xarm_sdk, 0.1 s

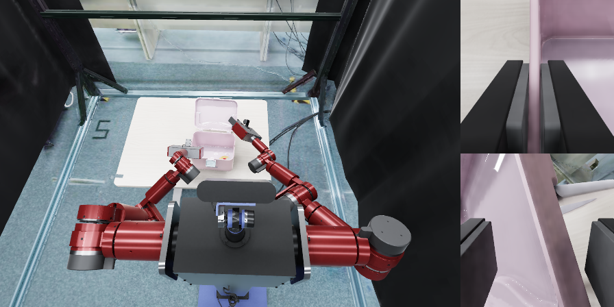R 661 10 162, 79 61 -9, 34 -55 -76, 44. L 519 222 118, 64 -5 -77, -7 -100 1, 4. Camera -166 5 1209, 52 2 -85, 3 -100 0
right.set_servo_cartesian([661.4, 9.8, 162.2, -96.7, -40.1, -47.9])
right.set_gripper_position(475)
left.set_servo_cartesian([518.8, 222.4, 117.6, 179.6, -39.8, -3.6])
left.set_gripper_position(45)

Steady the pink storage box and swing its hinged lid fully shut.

right.set_servo_cartesian([659.5, 10.8, 168.0, -96.3, -49.2, -45.8])
right.set_gripper_position(381)
left.set_servo_cartesian([518.9, 222.4, 117.6, 179.6, -39.8, -3.6])
left.set_gripper_position(0)
